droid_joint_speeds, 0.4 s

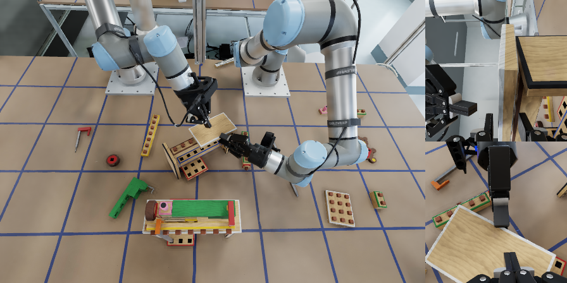R joints 111 -84 112 -141 -72 -36, 468 38 230, 24 41 -88, 88 -48 1, 0. L joints -82 -132 -83 -144 37 269, 494 95 176, -48 -88 0, 0 0 -100, 30. Camera 869 24 809, -50 5 -87, 2 100 4

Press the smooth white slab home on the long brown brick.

[0.00, 0.02, 0.02, -0.04, 0.00, 0.00, 1.00, 0.02, -0.02, 0.03, -0.01, 0.02, 0.00, 0.66]
